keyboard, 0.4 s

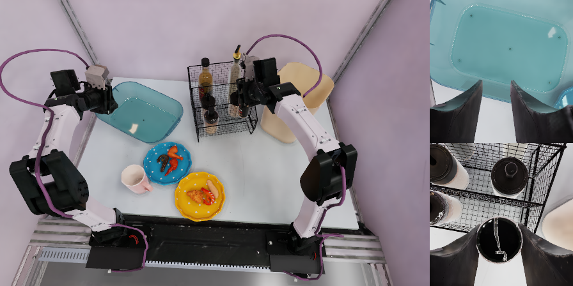R 127 639 580, -28 64 71, 93 1 36, 39. L -371 658 561, 23 59 77, 96 -1 -28, 30. Camera 864, 2 86 51, 100 -2 0

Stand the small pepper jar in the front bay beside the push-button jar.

R> f8 s2 e1 x10 L> x1
